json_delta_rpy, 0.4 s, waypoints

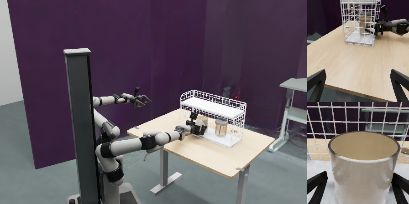R 658 -20 58, 90 43 -9, 44 -90 0, 89. L 423 356 118, 64 -77 -9, -77 -64 0, 89. Base. Camera -287 -1505 857, 36 87 -34, 93 -38 0

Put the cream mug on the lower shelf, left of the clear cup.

{"right": {"position": {"x": -49.2, "y": -24.5, "z": 3.8}, "rotation": {"roll": -0.1, "pitch": -0.1, "yaw": -0.1}, "grip": 1.00}, "left": {"rotation": {"roll": 0.0, "pitch": 0.1, "yaw": -0.1}, "grip": 1.00}}
